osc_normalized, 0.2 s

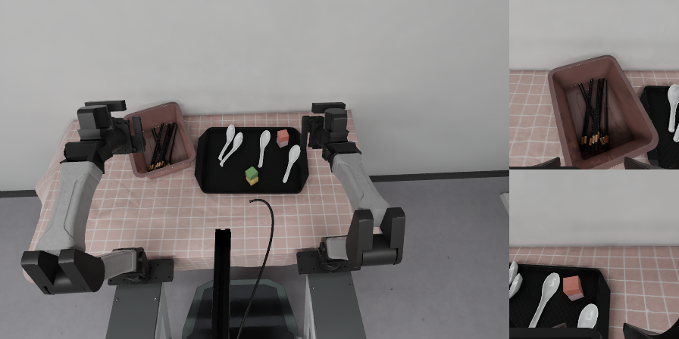R 377 -273 181, 82 11 -57, 7 -99 -10, 66. L 335 294 250, 76 -2 -65, -1 -100 2, 73. Camera -171 -49 979, 48 -3 -88, -6 -100 0

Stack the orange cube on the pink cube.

[-0.158, -0.213, 0.138, -0.065, 0.184, -0.054, -0.98, 0.000, 0.000, 0.000, 0.000, 0.000, 0.000, -0.99]
